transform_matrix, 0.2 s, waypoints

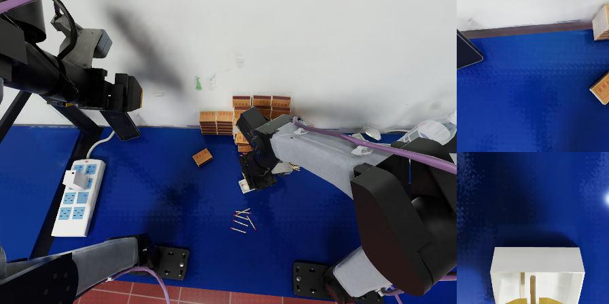R 227 -14 25, -10 22 -97, -89 -46 -1, 1. L 277 270 303, 47 -2 -88, -3 -100 0, 93. Camera 19 -5 628, 44 9 -89, 11 -99 -5
right matrix: 0.449 -0.888 -0.103 0.227 -0.861 -0.460 0.218 -0.014 -0.241 -0.009 -0.970 0.025; gripper: 0.001
left matrix: 0.883 -0.026 0.468 0.277 -0.021 -1.000 -0.016 0.270 0.468 0.005 -0.884 0.303; gripper: 0.093

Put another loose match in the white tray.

right matrix: 0.442 -0.890 -0.112 0.228 -0.865 -0.456 0.211 -0.016 -0.239 0.004 -0.971 0.021; gripper: 0.000
